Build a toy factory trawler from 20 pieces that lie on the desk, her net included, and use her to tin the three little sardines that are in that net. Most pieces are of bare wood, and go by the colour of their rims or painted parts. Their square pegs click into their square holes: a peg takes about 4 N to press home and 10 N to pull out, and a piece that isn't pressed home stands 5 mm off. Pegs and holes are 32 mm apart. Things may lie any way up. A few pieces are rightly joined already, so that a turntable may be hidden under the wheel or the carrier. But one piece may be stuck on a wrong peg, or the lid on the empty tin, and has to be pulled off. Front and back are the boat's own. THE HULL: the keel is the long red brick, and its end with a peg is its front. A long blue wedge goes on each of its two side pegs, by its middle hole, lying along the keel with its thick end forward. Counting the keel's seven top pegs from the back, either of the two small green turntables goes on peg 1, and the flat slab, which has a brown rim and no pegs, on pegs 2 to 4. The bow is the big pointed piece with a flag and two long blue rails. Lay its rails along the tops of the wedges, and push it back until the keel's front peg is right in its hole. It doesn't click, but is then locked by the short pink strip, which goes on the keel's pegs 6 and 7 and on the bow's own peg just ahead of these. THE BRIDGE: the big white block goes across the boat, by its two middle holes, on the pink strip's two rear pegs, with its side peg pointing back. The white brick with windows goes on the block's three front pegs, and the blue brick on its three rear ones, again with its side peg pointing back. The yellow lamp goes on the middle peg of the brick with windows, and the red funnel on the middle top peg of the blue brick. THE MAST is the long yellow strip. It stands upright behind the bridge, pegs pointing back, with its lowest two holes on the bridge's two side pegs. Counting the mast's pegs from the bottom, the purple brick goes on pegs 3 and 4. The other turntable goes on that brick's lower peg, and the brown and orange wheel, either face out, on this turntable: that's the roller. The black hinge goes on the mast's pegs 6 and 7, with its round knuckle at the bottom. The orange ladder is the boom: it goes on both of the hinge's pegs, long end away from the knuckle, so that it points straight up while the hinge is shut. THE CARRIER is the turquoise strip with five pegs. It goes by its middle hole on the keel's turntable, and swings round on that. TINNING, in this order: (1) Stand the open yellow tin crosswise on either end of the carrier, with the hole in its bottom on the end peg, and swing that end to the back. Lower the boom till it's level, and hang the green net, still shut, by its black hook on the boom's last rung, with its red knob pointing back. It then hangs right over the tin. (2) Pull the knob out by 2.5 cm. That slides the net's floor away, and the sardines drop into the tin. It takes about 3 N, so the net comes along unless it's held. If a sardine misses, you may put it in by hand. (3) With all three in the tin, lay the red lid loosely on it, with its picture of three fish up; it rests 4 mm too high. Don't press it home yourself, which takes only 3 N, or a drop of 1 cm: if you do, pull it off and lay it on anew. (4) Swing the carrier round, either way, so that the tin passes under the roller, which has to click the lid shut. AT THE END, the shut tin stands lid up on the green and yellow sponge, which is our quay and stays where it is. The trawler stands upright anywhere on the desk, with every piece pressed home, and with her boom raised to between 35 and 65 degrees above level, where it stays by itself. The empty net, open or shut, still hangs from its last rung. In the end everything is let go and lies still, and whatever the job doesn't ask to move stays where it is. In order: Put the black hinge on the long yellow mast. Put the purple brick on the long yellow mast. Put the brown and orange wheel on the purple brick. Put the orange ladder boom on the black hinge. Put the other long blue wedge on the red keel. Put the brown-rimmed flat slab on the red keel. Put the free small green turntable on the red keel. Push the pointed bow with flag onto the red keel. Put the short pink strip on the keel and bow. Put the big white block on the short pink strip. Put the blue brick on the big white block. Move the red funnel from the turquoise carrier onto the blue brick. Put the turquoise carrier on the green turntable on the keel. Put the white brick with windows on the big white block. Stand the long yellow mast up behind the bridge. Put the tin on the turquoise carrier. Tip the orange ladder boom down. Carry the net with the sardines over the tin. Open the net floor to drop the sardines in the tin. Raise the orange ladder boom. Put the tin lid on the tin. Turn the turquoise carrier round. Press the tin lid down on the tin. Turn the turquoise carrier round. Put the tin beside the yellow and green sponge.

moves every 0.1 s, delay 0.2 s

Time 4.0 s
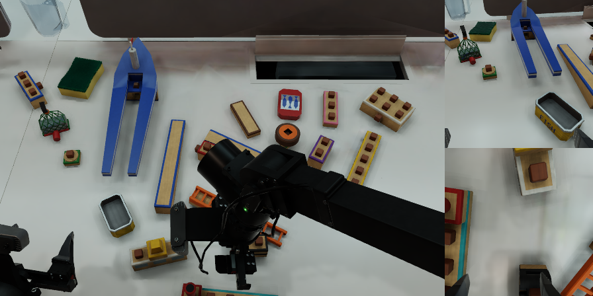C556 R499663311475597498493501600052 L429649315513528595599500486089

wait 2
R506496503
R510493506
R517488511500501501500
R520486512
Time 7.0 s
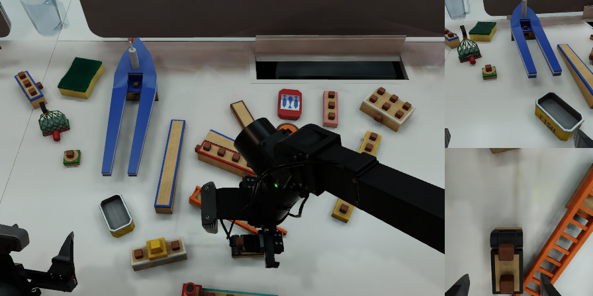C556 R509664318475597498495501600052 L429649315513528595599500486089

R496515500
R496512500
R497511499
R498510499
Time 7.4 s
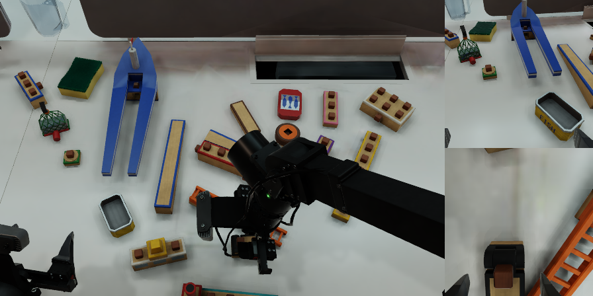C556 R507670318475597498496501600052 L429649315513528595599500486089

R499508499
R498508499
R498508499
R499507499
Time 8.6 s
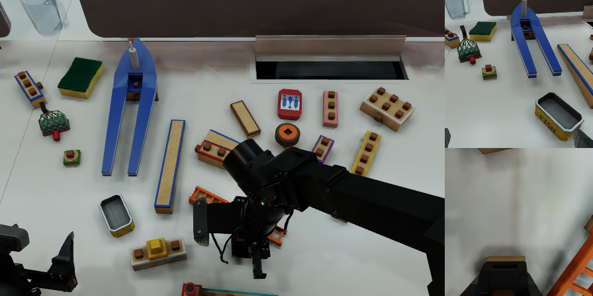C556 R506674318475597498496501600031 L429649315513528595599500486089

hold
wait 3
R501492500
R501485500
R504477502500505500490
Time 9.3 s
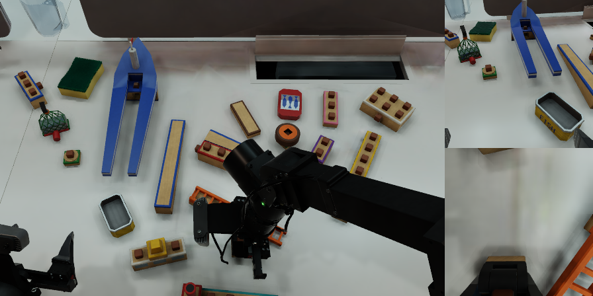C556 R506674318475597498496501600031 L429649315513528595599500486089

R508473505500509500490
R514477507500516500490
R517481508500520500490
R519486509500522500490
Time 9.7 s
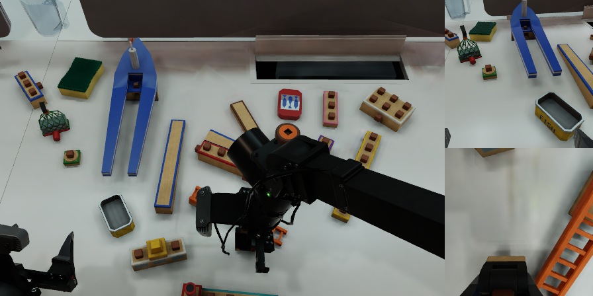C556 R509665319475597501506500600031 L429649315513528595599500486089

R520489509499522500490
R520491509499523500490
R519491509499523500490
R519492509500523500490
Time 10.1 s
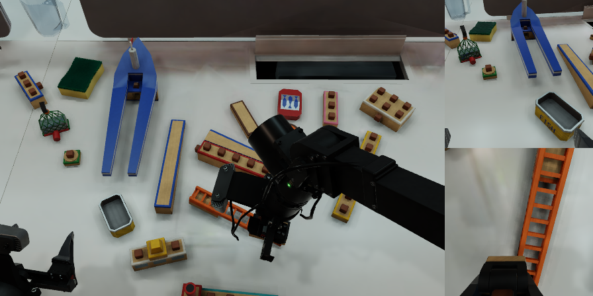C556 R515661322476597507529500596031 L429649315513528595599500486089

R520493510500522500490
R520493510500522500490
R519494511500523500490
R519494510500523500490
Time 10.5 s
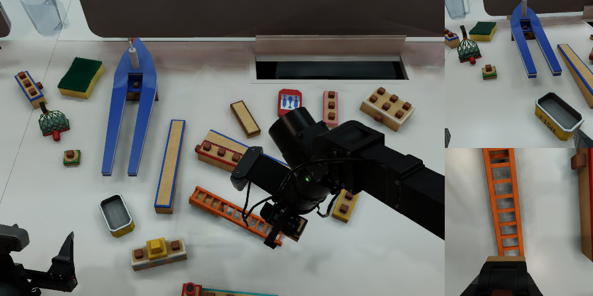C556 R523658326479597514558500582031 L429649315513528595599500486089

R520495510499523500490
R520496509499523500490
R520496510500522500490
R519495511501522500490
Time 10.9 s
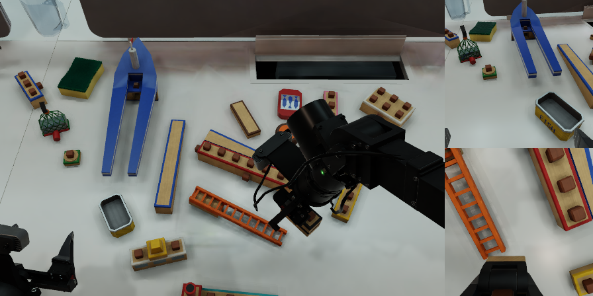C556 R531657329485597518578501562031 L429649315513528595599500486089

R520495511501523500490
R520496511501523500490
R520495511501523500490
R520496512501523500490
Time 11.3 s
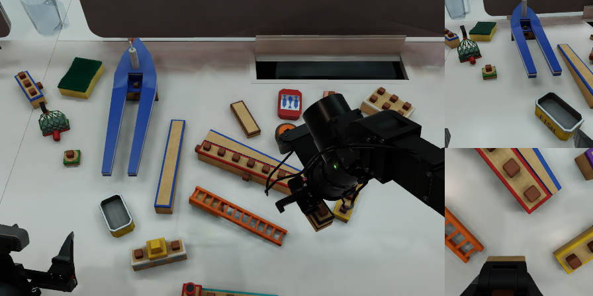C556 R537656332490597521591501541031 L429649315513528595599500486089

R520497512501523500490
R520499511500523500490
R520500511500523499490
R521501511500523499490
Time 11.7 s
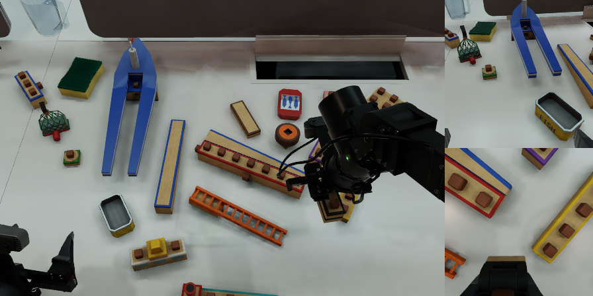C556 R544655335496597524599501514031 L429649315513528595599500486089

R521502511500523499490
R521504510500523499490
R520504510501523499490
R520506510501522499490
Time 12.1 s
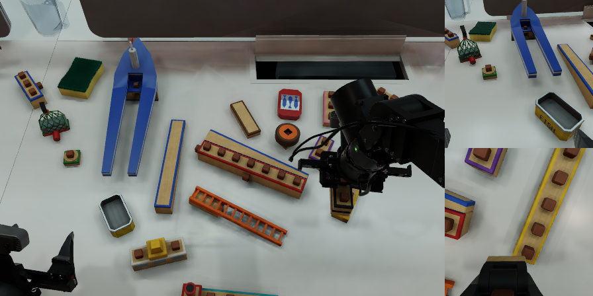C556 R552656339503597524599500486031 L429649315513528595599500486089

R520508511501521499490
R516512510501517499490
R511513508501512499490
R508512506502508499490
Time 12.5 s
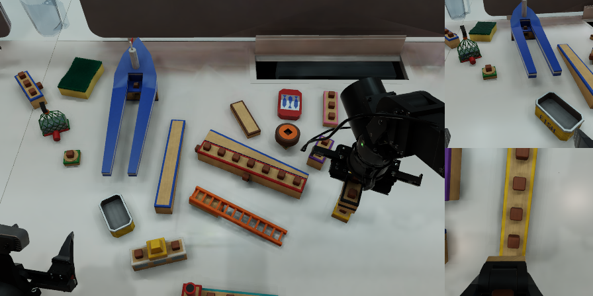C556 R558659341510597522592500461031 L429649315513528595599500486089

R507510504501505498490
R505508504501503498490
R503508504
R503509503
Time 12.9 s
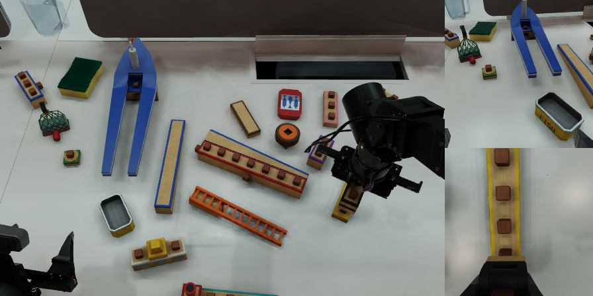C556 R561663343512597521588500452031 L429649315513528595599500486089

R503509502
R501504502501500499490
R499499502500498500490
R499498502
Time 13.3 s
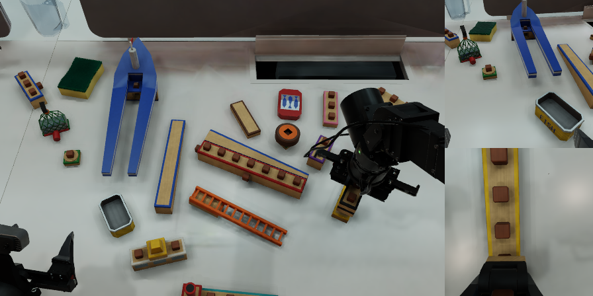C556 R561666342512597521588500452031 L429649315513528595599500486089

R499499501
hold
hold
R500501503502499500490
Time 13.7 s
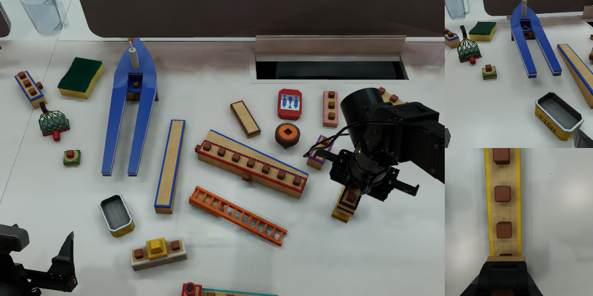C556 R561666343511597521588500453031 L429649315513528595599500486089

R500502504503498500490
R500502504502498500490
R500500504
R500500503
R500499502
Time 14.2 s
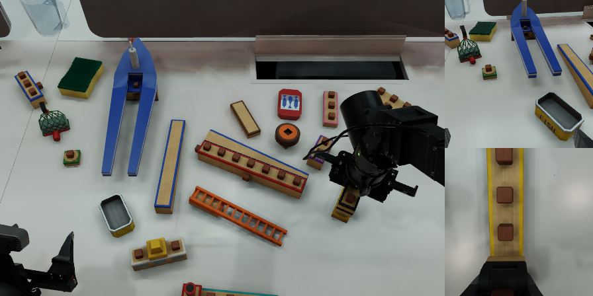C556 R560667343511597523589501454031 L429649315513528595599500486089

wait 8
R501500501501501500490
R501501500
R501502500
R501503500
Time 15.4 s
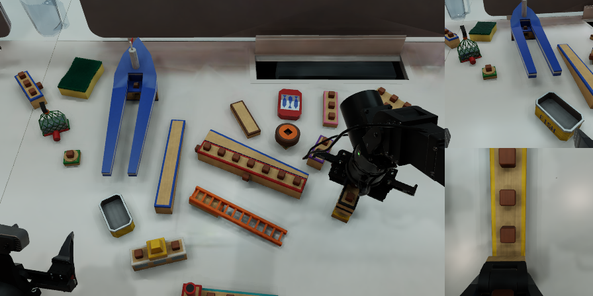C556 R560667343511597524589501454031 L429649315513528595599500486089

R501504500
R501505500
R501505500
R501506500
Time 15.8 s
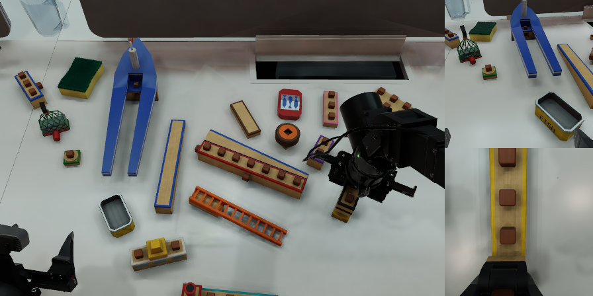C556 R560668343511596524589502454031 L429649315513528595599500486089

R501508499
R501510497498501500490
R500512493496500500490
R500515489493500501490
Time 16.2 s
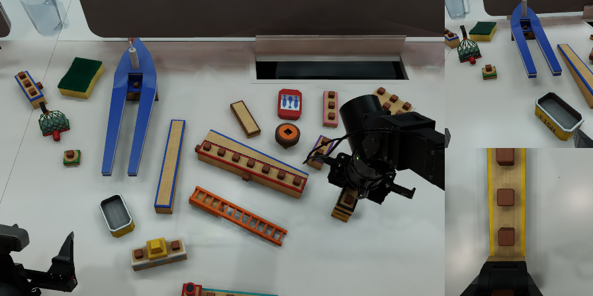C556 R560669344510596525589502454031 L429649315513528595599500486089

R500518485491500501490
R499520481490500501490
R499517481490500501490
R499516482491500501490
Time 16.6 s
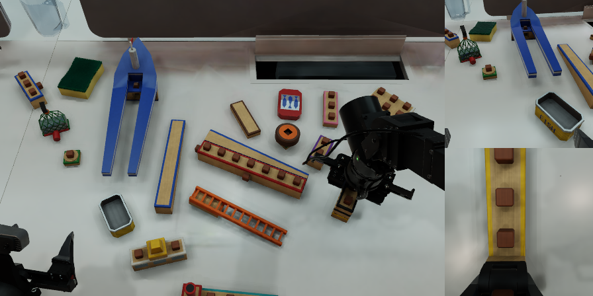C556 R560670343510597524589502454031 L429649315513528595599500486089

R499515482491500501490
R499515482491500501490
R500511487494500500490
R500507493496500500490
R500503497499500500490
R501499501501500499490
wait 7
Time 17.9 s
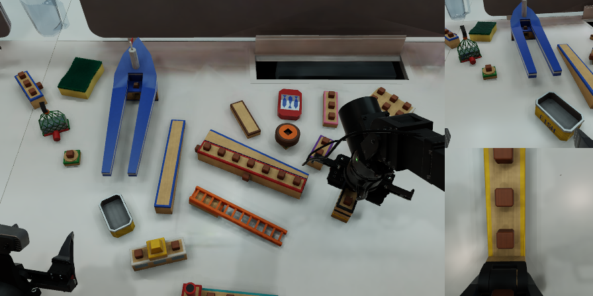C556 R560670343510597524589502454031 L429649315513528595599500486089

R501500500500501500521
R501500500500501500521
R501500500500500500518
hold
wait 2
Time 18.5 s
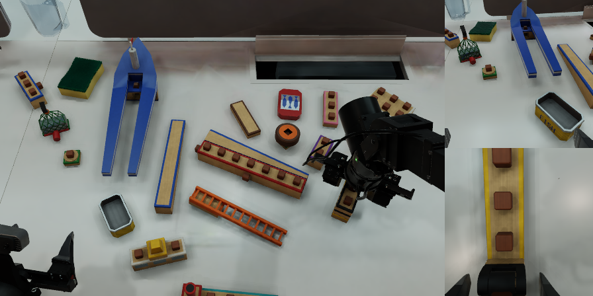C556 R561670344511596525589501454050 L429649315513528595599500486089

hold
hold
R499500499
R498500499
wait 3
R499493498
R499486497
R496472497
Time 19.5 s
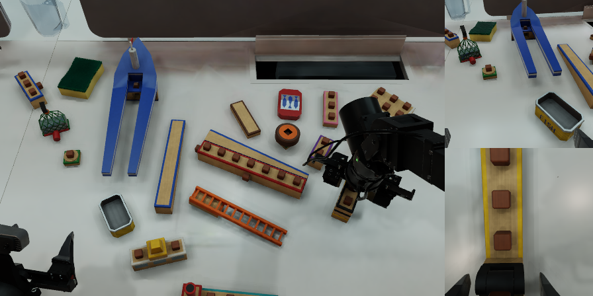C556 R561670343511597524589501454050 L429649315513528595599500486089

R493463497
R488468508500501499500
R484478519
R483486525498503499500
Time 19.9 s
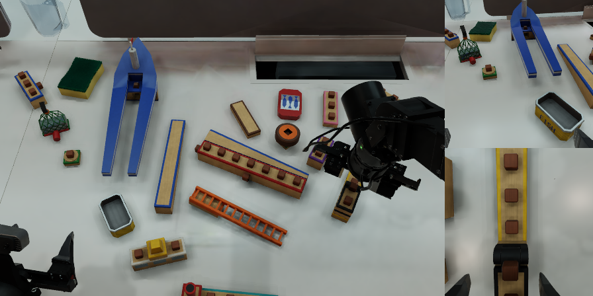C556 R559659344510596525589502455050 L429649315513528595599500486089

R485495528498503499500
R487501528498503498500
R489505525498502498500
R493503515
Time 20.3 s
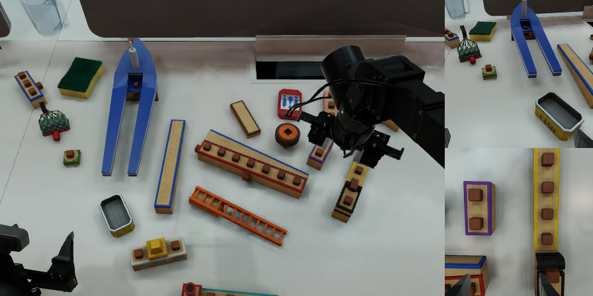C556 R551654356511596524588502452050 L429649315513528595599500486089

R496506511
R497510511499502498500
R497512511
R498510509
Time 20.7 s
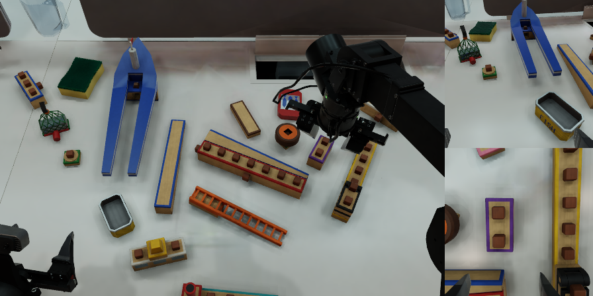C556 R548656362512597523587501452050 L429649315513528595599500486089

R499506507
R501506505
R502508503
R502509503
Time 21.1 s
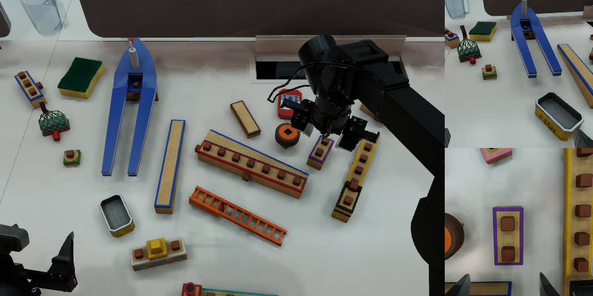C556 R547659364512597522587500451050 L429649315513528595599500486089

R503510503
R503506503
R503503503
R502501502
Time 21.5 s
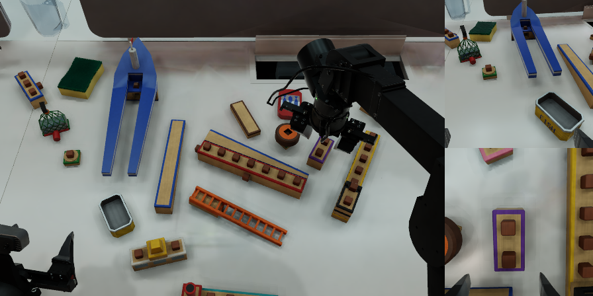C556 R548661365512597522587500451050 L429649315513528595599500486089

R502500502
R502501502
R502501501
R502502501
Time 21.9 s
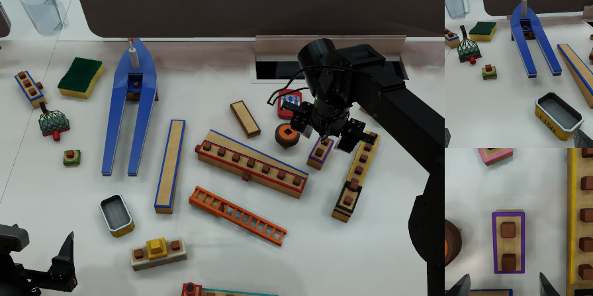C556 R548661365512597522587500451050 L429649315513528595599500486089

R502501501
R502501501
R502501501
R502502501
R502502501
R502501500
hold
R502500500
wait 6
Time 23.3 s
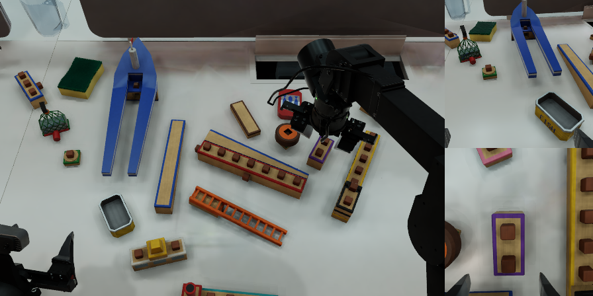C556 R548661366513597522587500450050 L429649315513528595599500486089

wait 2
R501506502
R502512503
R503519505500499501500
R502523506
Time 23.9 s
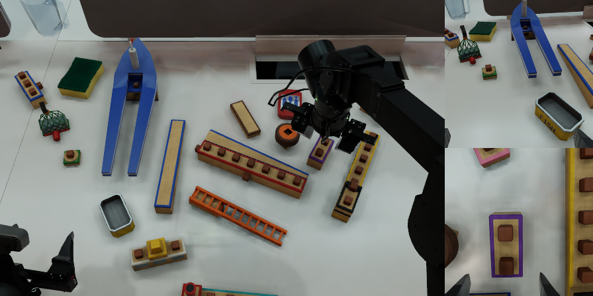C556 R549662366513597522587499450050 L429649315513528595599500486089

R501520506
R499516505
R499513504
R499513503
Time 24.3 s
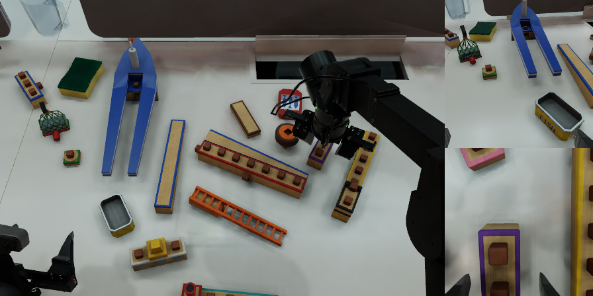C556 R550670367514597522587499450050 L429649315513528595599500486089

R499512503
R498509502
R498508502
R498509502
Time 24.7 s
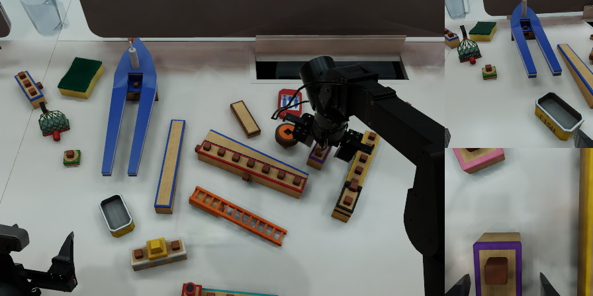C556 R551673368514597522587499451050 L429649315513528595599500486089

R498508502
R498504501
R497500500
R497500500500499502460
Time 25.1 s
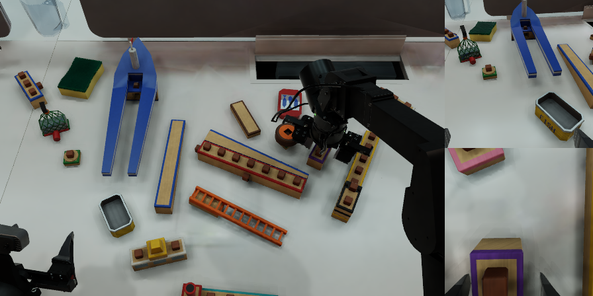C556 R551675369514597522587499451050 L429649315513528595599500486089

R497500500500500502460
R497500500500500501462
R498499500500500501469
R498500500500499501469
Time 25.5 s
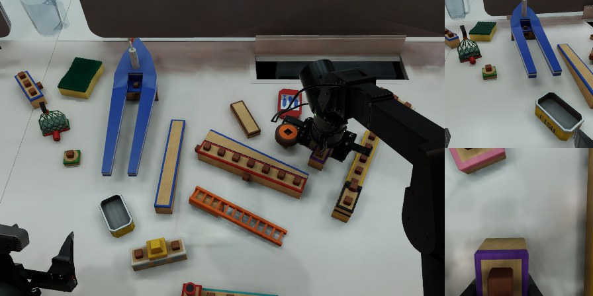C556 R551675369513597522587500451031 L429649315513528595599500486089

R498500500500499501469
R498499500
R498499500
R498499500
R498499500
R498499500
R498500500
hold
hold
R498499500
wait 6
R500494500
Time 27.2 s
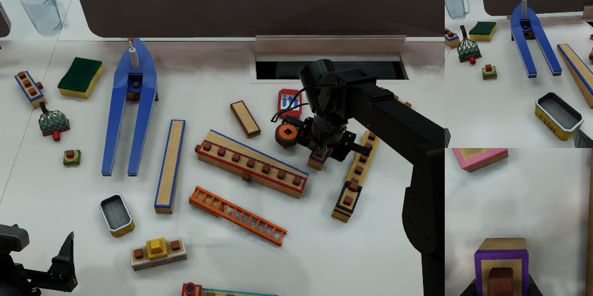C556 R550675369512597522587500451031 L429649315513528595599500486089

R500487500
R504476499
R509467497
R524466491
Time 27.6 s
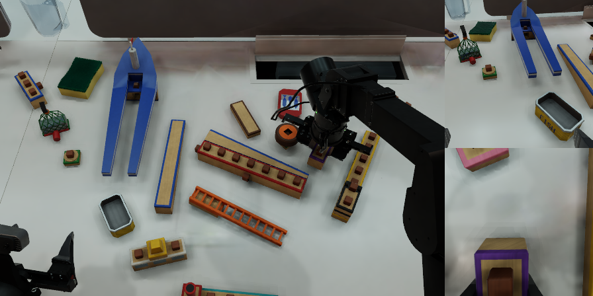C556 R550673368512597522587501451031 L429649315513528595599500486089

R536469486500499499490
R541481485499498499490
R534493486
R525499489
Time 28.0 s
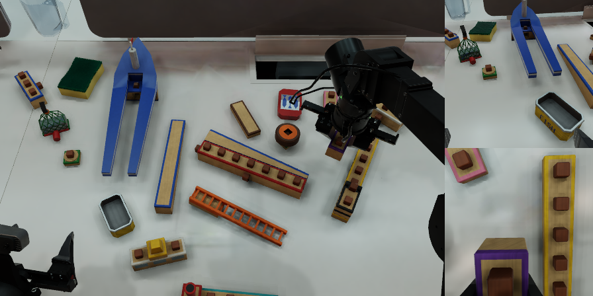C556 R561659364511597523588501452031 L429649315513528595599500486089

R514499495501498499490
R509504500
R506510501502498500490
R507512501
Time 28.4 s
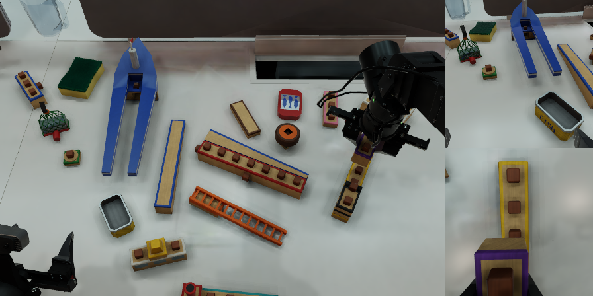C556 R567659361511597522589501453031 L429649315513528595599500486089

R506509502
R504505503
R502505502
R501506502
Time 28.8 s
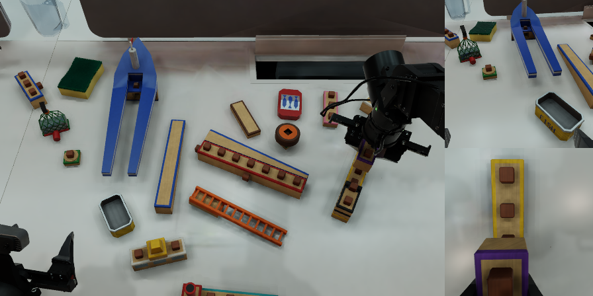C556 R569664360510597523589501455031 L429649315513528595599500486089

R501507502
R501506502
R501505501
R501504500499501499490
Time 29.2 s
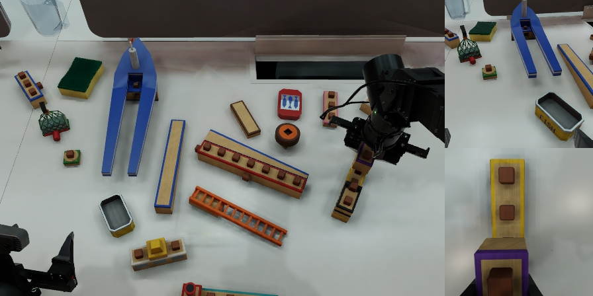C556 R569665361510597524589502455031 L429649315513528595599500486089

R501503500
R501503500
R502503500
R502503501
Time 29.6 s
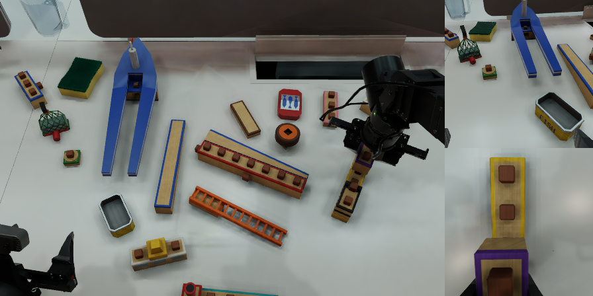C556 R569666360510597524589502455031 L429649315513528595599500486089

R502503501
R502503501
R502502500
R502502500
R502502500
R502502500
R502502500
R502501500
R502502500
R502502500
R502502500
R502502500
R502502500
R501501500
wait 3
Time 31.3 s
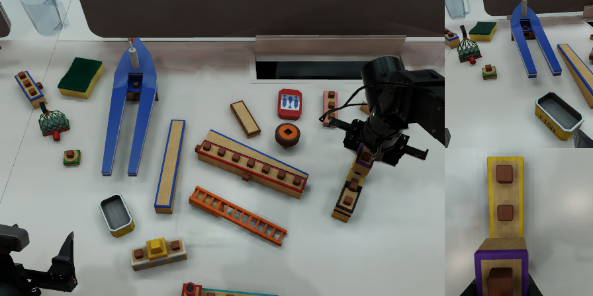C556 R570666360511597523589501454031 L429649315513528595599500486089

R500502502
R500503504501501500490
R500504503
R500503502
R500503500
R500501500
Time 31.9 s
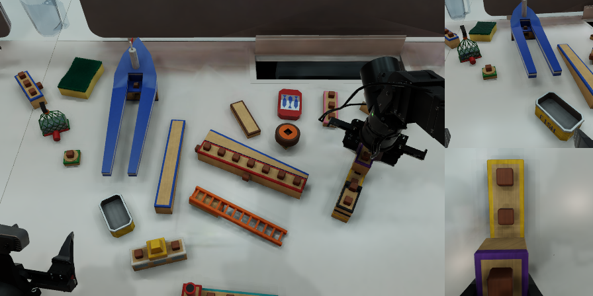C556 R570667361511597524589501454031 L429649315513528595599500486089

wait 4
R499500500
R499501500
R499503499
R500503500
